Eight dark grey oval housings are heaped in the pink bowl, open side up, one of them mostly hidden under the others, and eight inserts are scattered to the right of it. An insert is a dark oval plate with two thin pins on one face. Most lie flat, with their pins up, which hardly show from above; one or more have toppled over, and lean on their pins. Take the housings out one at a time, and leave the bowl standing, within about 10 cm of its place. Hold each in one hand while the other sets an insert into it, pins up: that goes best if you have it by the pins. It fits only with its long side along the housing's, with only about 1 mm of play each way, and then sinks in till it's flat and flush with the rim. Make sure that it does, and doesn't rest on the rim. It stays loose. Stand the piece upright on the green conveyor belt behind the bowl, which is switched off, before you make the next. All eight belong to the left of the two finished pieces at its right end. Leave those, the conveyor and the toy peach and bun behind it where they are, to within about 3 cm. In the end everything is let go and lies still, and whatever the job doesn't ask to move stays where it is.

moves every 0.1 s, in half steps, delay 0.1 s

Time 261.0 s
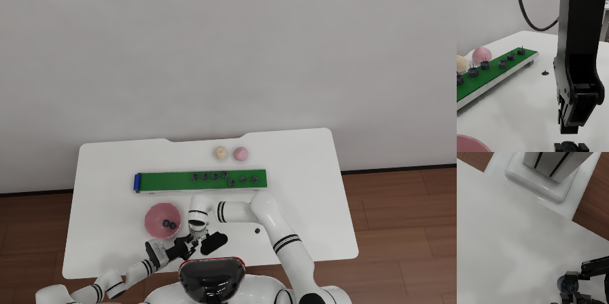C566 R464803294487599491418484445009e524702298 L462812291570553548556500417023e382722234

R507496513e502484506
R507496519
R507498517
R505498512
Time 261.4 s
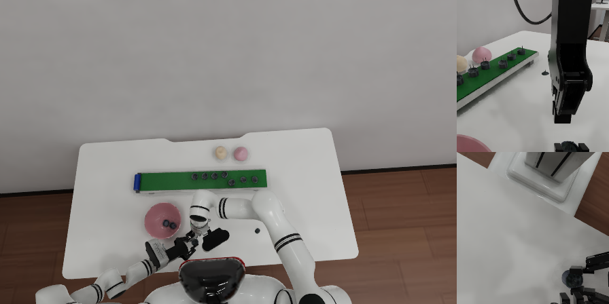C566 R465803297487599491418485444009e524700299 L462812291570553548556500417023e382722234

R504498506
hold
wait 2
R537492489500502500505 L511488533500496500500
R576484476500502500505 L525474566500492500500
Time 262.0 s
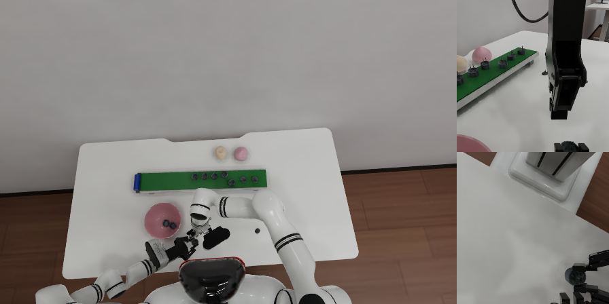C566 R470801296487599491417484446011e530699301 L463811295569554549558500418023e383724235

R595500512504468500500 L539466595500484500500
R590518551510436501500 L544472602498480502500
R579524568514424501500 L548482604498474502500
R568522558514416501500e544518500 L546488606498472500500
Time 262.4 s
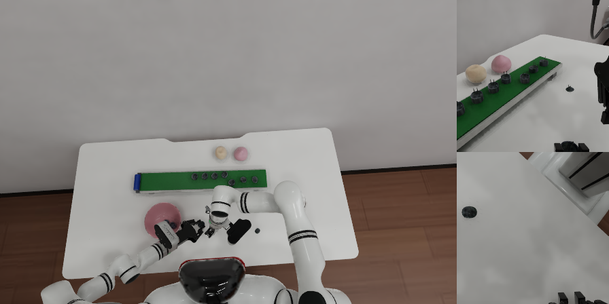C566 R485804303489599492446488416013e541698303 L470806314561555557567501426023e389730236

R560518551512414501500e536520497 L546498602498470498500
R556518547510414499500 L544502606500470498500
R554516548510414499500 L546506602500472496500
R554516546510414497500 L548506604500476496500
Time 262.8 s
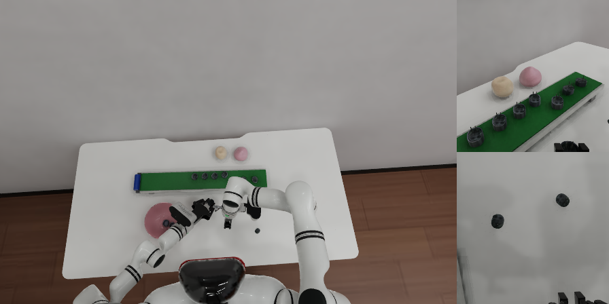C566 R497807313493600495512496401013e547701303 L479805335549553569581501442023e408741239

R556518547508414497500 L548508602500486498500
R556518547508412497500e523518494 L548510598
R562520553506414496500e525520492 L529524563
R564520553504414496500 L514536527
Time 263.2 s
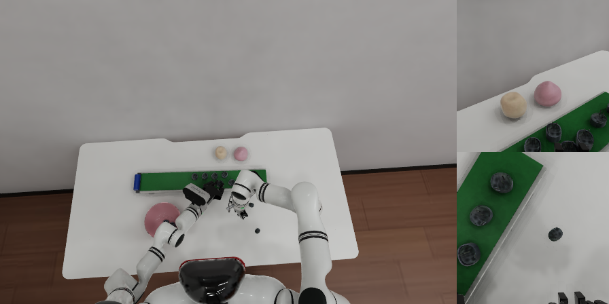C566 R508811323498600498572500431013e551703303 L487807354545552572585500447023e423744250

R562520555504434496500 L502536506
R560518551504454498500 L500522502
R536512531502478498500 L502508500500500500514
R513504511 L500506498500500500512
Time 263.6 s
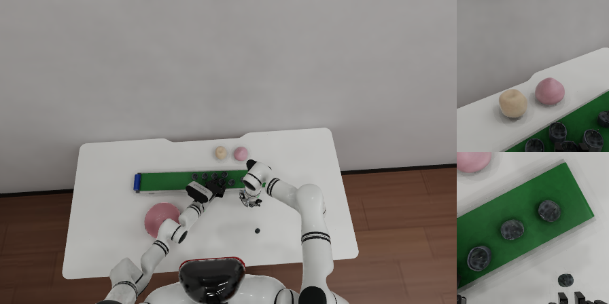C566 R520814332501600500592500462013e554705302 L487812354545553572585500447026e425742255

R496500500 L500502498500500500508
R494500498
R494500498
R494500498
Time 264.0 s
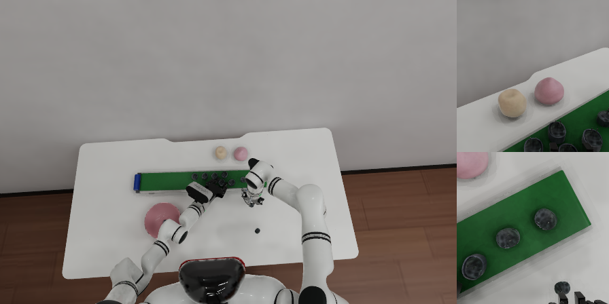C566 R520814332501600500592500462013e554705302 L487812354545553572585500447034e425742255

hold
hold
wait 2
L493476491
L487454481
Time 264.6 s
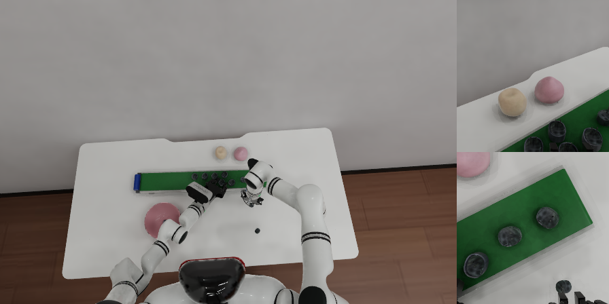C566 R519814332500600500592500462013e554705302 L488811353545553571584500446034e422742253

L457444462499510514500
L430452444496524530500
L414468441495540542500e357436533
L414484443494548546500
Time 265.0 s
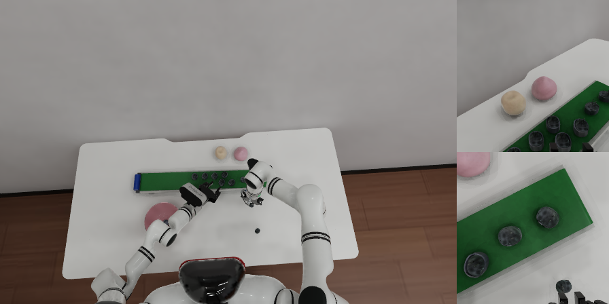C566 R519814332500600500592500462013e554705302 L475802341547565560570514430034e405734253

L416490451496554548500
L421488456495556544500
L425486460495558538500
L427484464495558534500
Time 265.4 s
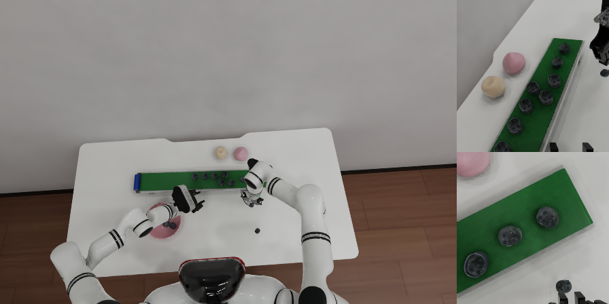C566 R519814332500600500592500462013e554705302 L461801330547581537527526407034e388712266

L424484468494558528500e487398543
L426484468492558523500e491450511
L425490456491562517500
L427494454489562513500
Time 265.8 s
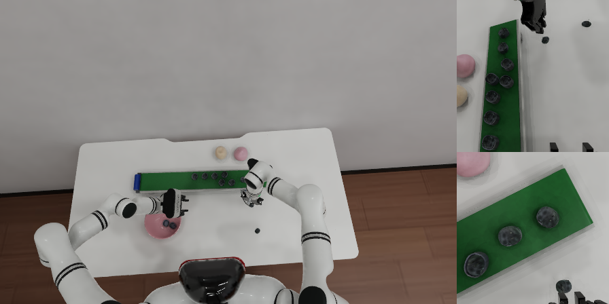C566 R519814332500600500592500462013e554705302 L449799323544588515483525405034e386700273

L424518452487560509500
L428534450487562507500
L441548457490546503500
L455556466492532499500
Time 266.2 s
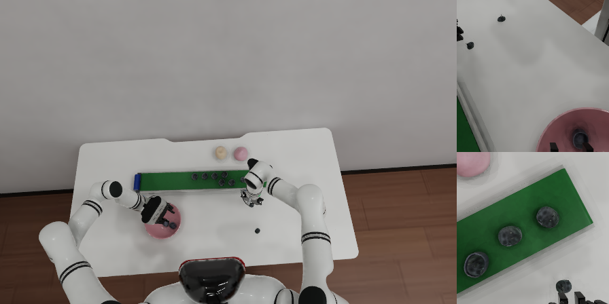C566 R519814332500600500592500462013e554705302 L434805313540591490442517420034e390704275

L477536482496514498500
L498510496
L506498502
hold
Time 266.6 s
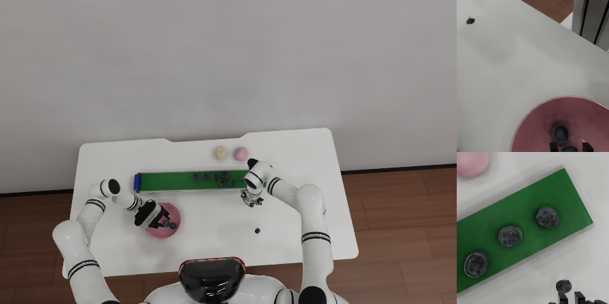C566 R519814332500600500592500462013e553705302 L431810310540591486437516424034e394708276

hold
L500498504
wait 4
R500528500500494500500 L514520495498500500500
R498556498500488500500 L531540488496500498500
R502554494500494500500 L533546485
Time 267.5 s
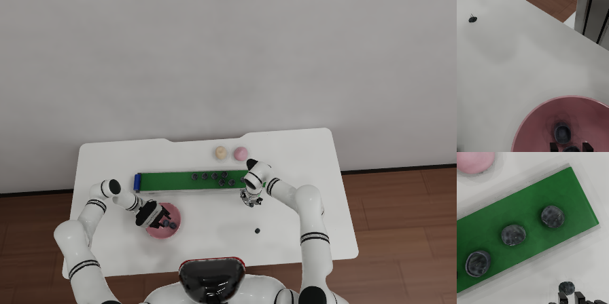C566 R518819332500600500594500467013e552707301 L434813310541590486438516423034e395710276

R506536498 L521542488
R506516502 L508530495
R504506500 L506520494
R504502502500500500486 L504510496500500500484
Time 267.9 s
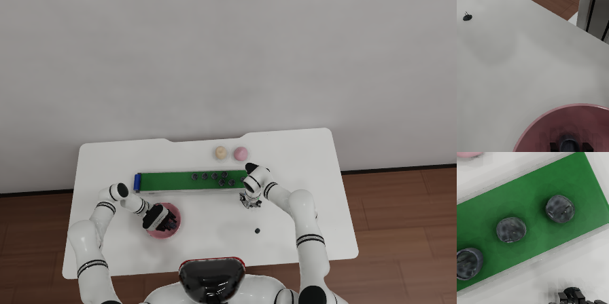C566 R518823332500600500594500467013e549711299 L436819309541590485438516423034e400714277

R504502502500500500486 L504504496500502500484
R504502500500500500494 L502502496500502500489
L500502496500502500495
L500502496500502500495
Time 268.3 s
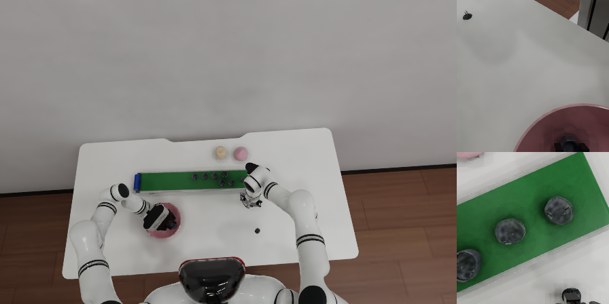C566 R519823332500600500594500467001e549711299 L436819309541590485438516423023e400715277

L500502496500500500495
L500502498500500500505
hold
hold
hold
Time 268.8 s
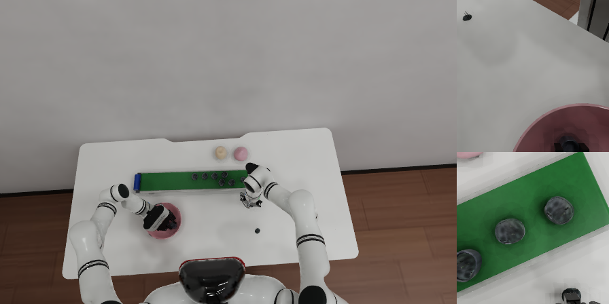C566 R519823332500600500594500467001e550711299 L437819308542590486438516423023e399714277

R502486500 L494460500498496502500
R502472500 L490420501498494504500
R496456500500502498500 L500400498493472515500
R490448499500504498500 L515402487486448527500
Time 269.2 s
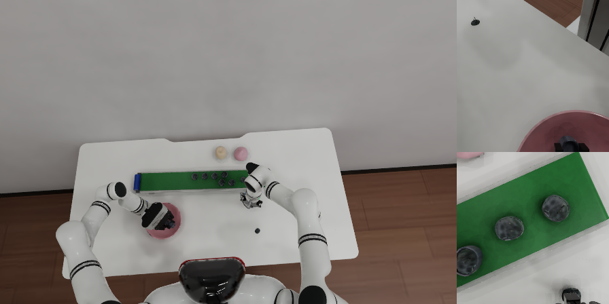C566 R519819331500600499594500465001e552709300 L435808308538592486448508415023e393706276

R480458494500518500500 L544432471490446527500
R488478497500516500500 L532470480497472518500
R483482493500520502500 L543486469495472516500
R477484490500534502500 L551494468494444526500e528476528
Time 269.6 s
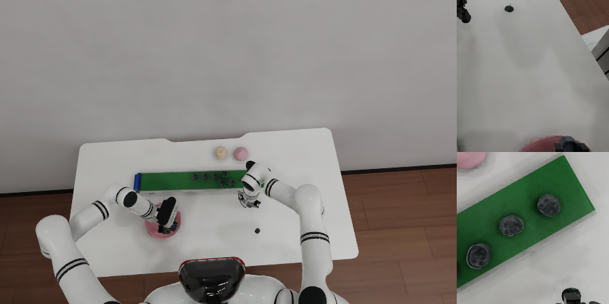C566 R516814329499600499588500453001e552705302 L442800303526596490481495402023e390693279

R471486488500536502500 L574496456496442526500e547488540
R471490488500536502500 L574510452498440526500
R473492486498536502500 L576516450500436526500
R473492486498536502500e492508497 L566550455502436526500
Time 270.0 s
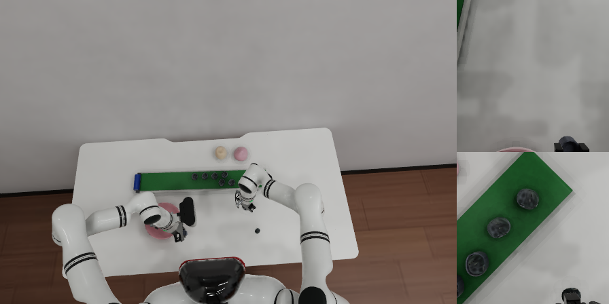C566 R511812326497600498571500430001e552704302 L454801295511599496529493405023e401695285

R473492486498538502500e492510497 L557578462504434524500e597604516
R473494484498538502500 L532590474503464514500e559610487
R477496486496536500500 L511590487500488504500
R477494488496536500500 L496564496
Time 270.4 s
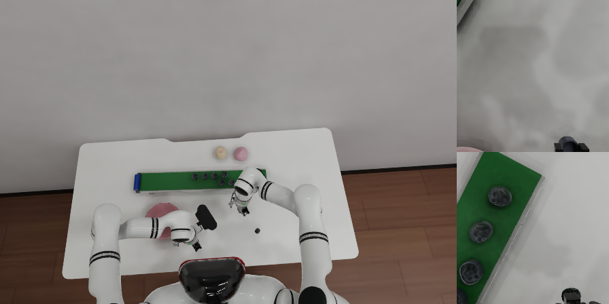C566 R505811322496600496545499411001e551705302 L461819291500600500556500417023e414710286

R475492490498538502500 L500538496
R477494488498538502500 L504514498500500500514e498534480
R477494488498538502500 L500506496500500500507e492532479
R477494488498536500500 L504498496510498481500
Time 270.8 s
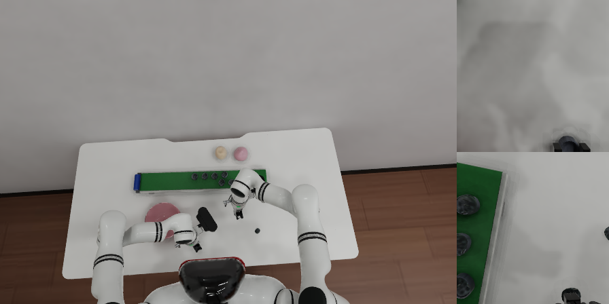C566 R501810319494600496516497401001e549706302 L462823291502600502556501417031e408716280

R475492488496536500500 L504496498523500464500
R475492488496536500500 L494496496527500458500
R477494490496538502500 L495498492528500456500e386530367
R477494488496538502500 L496498494528498456500e404530348
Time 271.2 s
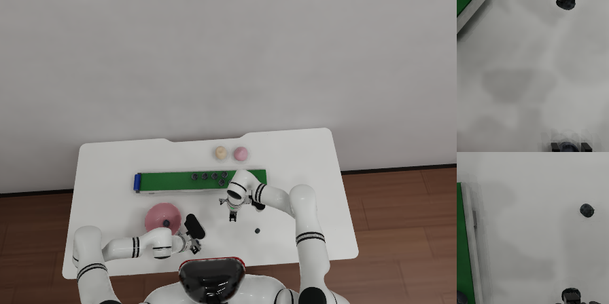C566 R498809317492600494491494401001e548706302 L463822292528594519554501416030e395719266

R477494486496538500500 L493500493526494456500
R475494486496536500500 L492500495528496456500
R475492488496536500500 L488502497527498458500
R475492488496538500500 L490504497521498468500
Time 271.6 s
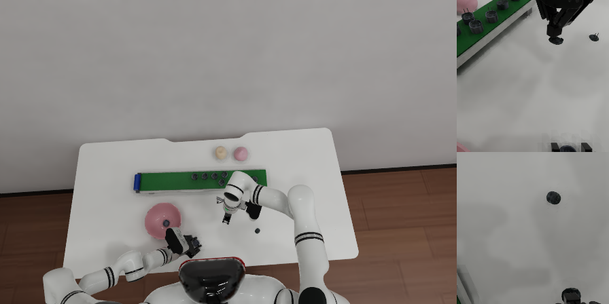C566 R493808314491599493463490408001e546706301 L463822291555575537555500417030e384724242

R475492486496536500500 L492504501516496475500
R473492486496536500500 L500498502516498477500
R473494486494536500500 L498500502514498477500
R469492484494536500500 L498502504512498481500
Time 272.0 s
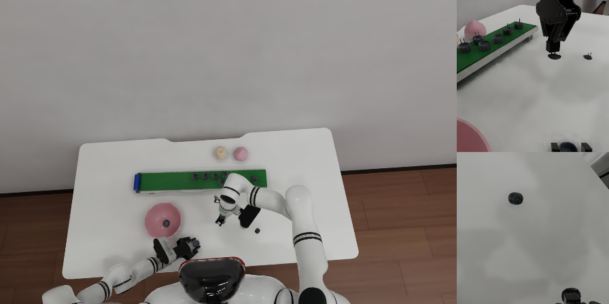C566 R488807311489599492438487422001e544707301 L462822291566560545556500417030e386728233

R469492484494538500500 L498502504511500485500
R465490481496536500500 L500500502507500491487
R464490479496534498500 L500500504502498496487
R456492474498516500500e469510491 L502492504500498500491
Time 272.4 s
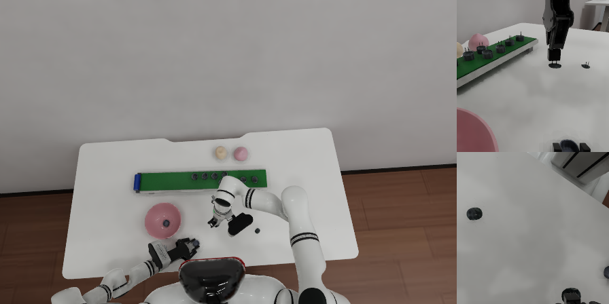C566 R481805306487599491418484444001e540707300 L462822291570553547556500417023e388730232

R452492470e463508491 L500486504500498500495
R452498470 L496462504500500500495
R452500470 L494444506500500500495
R460506477 L496448506500498500505e472470480
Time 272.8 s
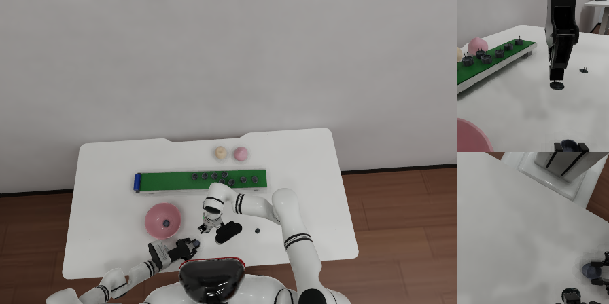C566 R472805300487599491418484445001e533709299 L463815291571553547555500417023e386727231

R463508481 L494466504e483480481
R473508488 L494484502
R479504490 L496494504
R488502497 L496498504
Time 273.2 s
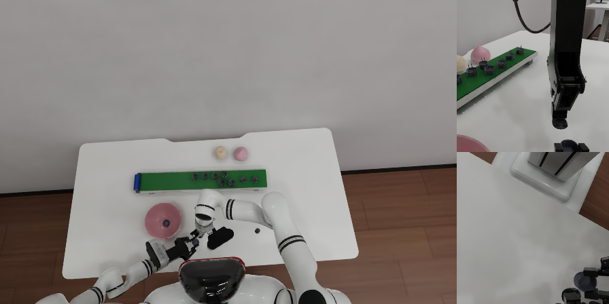C566 R468807297487599491418484445001e529709297 L462812291570553547556500417023e383724229

R494500502 L496498504
R498500504 L496498504
R498498504 L496498504
R498498504
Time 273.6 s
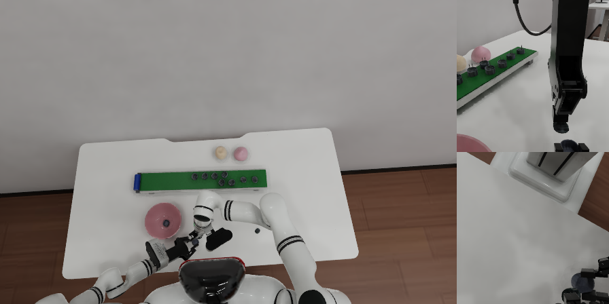C566 R467807297487599491418484445001e528709297 L462812291570553547556500417023e383724229

hold
hold
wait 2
R489502483498504500500
R480502468498506500500
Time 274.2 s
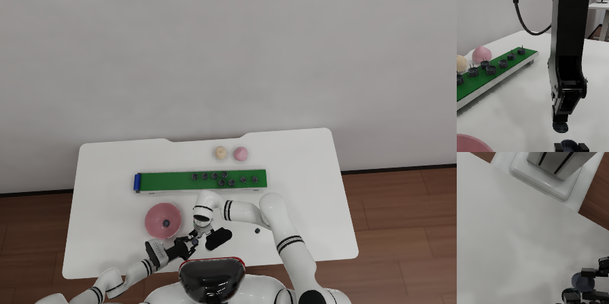C566 R466807295487599491417484447001e527710296 L462812291570553547556500417023e383724229

R476504468
R480506478
R489510491
R496510498e488490499
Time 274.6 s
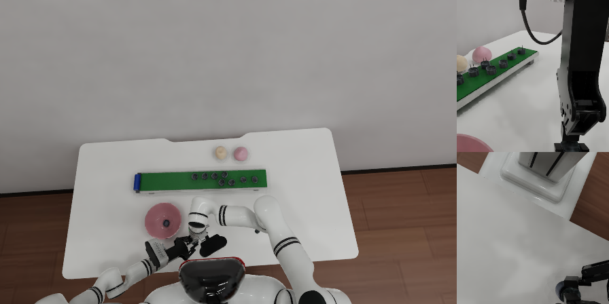C566 R462808291486599491417483447001e524710295 L462812291570553547556500417023e383724229

R502508502e492488501
R504506504
R506504506
R506502504
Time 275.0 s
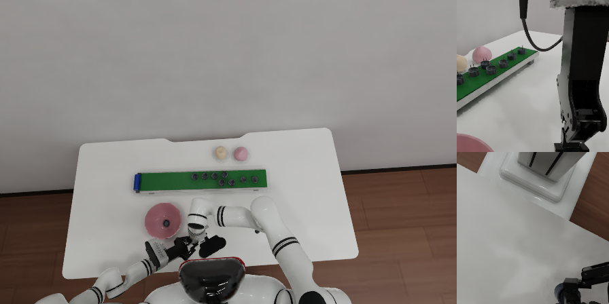C566 R462809292486599491417484447001e523709295 L462812291570553547556500417023e383724229

R506502502
R506502502
R504502502e496486504
R504502502e496484506
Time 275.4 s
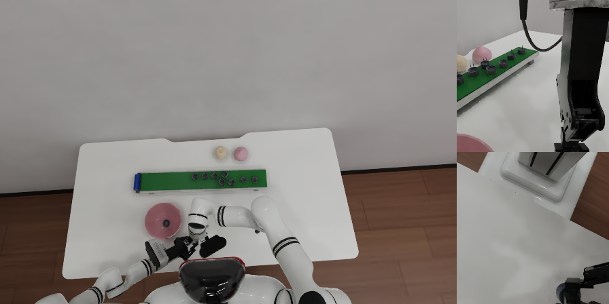C566 R463809291486599490417483447001e523709295 L462812291570554547556500417023e383724229

R504500504500500498514
R504500502500502498509
R500498500500502500506
R498496496
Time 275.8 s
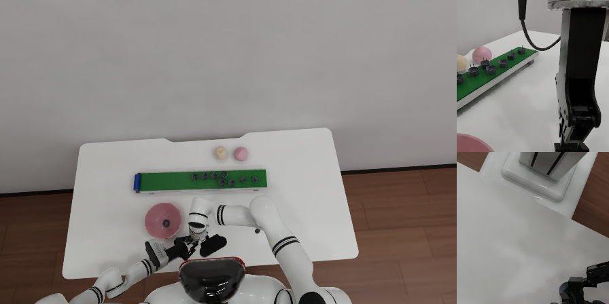C566 R463809292487599491417484447009e523707296 L462812291570554547556500417023e383724229

R500484500
R502472502
R505470510e503466514
R511474517e505468514
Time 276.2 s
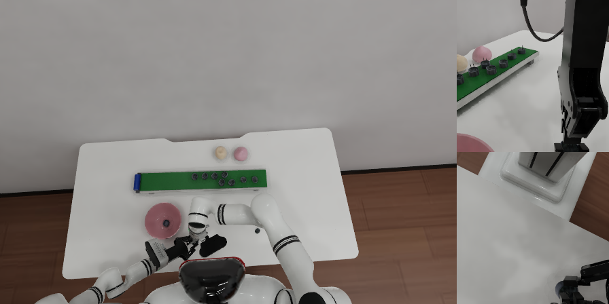C566 R463805292486599490416483448009e524705297 L462812291570554547556500417023e383724229

R512486523
R509494519
R507498515
R509496517
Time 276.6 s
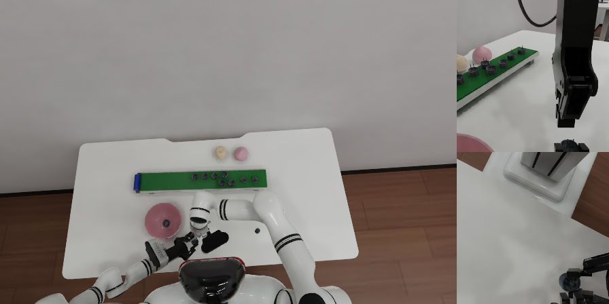C566 R465803296487599491417484447009e525702299 L462812291570553547556500417023e383724229

R509496515
R507498513
R504498506
hold
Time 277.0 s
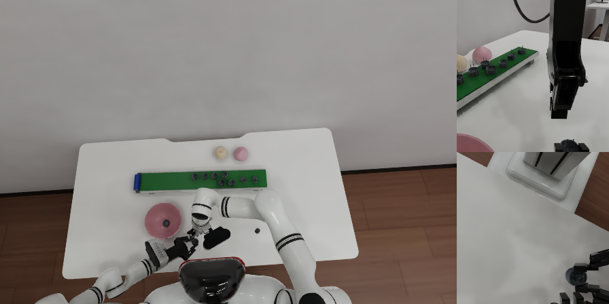C566 R466803298487599491417484447009e526702299 L462812291570553547556500417023e383724229

hold
hold
hold
hold
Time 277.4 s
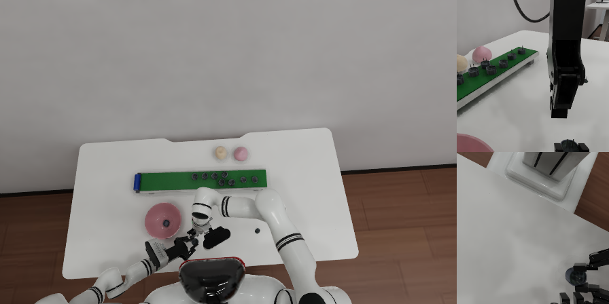C566 R466803297487599491417484447009e526702299 L462812291570553547556500417023e383724229

hold
hold
hold
R534492481500500500505 L509486539500496500500
R567484461500500500505 L518472578500490500500
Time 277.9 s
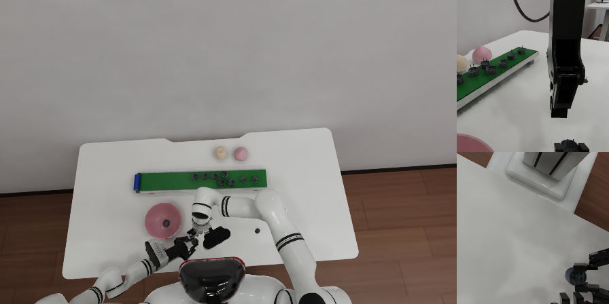C566 R470801295486599491416484449011e531700301 L462810296569554549558499419023e384725231

R584496473504466500500 L527464611502482500500
R579510496510436503500 L531472617500474502500
R565516511512424503500 L534482621500470500500
R554514508512416503500 L534492621500468498500
